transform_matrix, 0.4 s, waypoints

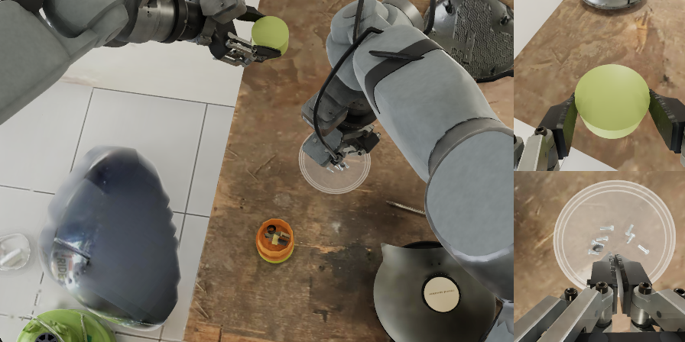R 570 -238 27, 0 0 -100, 59 81 0, 6. L 708 -114 107, 31 -70 -64, -92 -40 0, 55. Camera 202 -161 960, 33 4 -94, 13 -99 0
right matrix: -0.809 0.588 -0.001 0.570 0.588 0.809 -0.005 -0.238 -0.002 -0.005 -1.000 0.027; gripper: 0.006
left matrix: 0.258 -0.915 0.309 0.708 -0.587 -0.402 -0.703 -0.114 0.768 0.000 -0.641 0.107; gripper: 0.055

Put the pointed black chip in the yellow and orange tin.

right matrix: -0.808 0.589 0.002 0.581 0.589 0.808 -0.001 -0.228 -0.002 0.000 -1.000 0.082; gripper: 0.000
left matrix: 0.258 -0.916 0.308 0.708 -0.587 -0.402 -0.703 -0.114 0.767 0.000 -0.642 0.107; gripper: 0.043
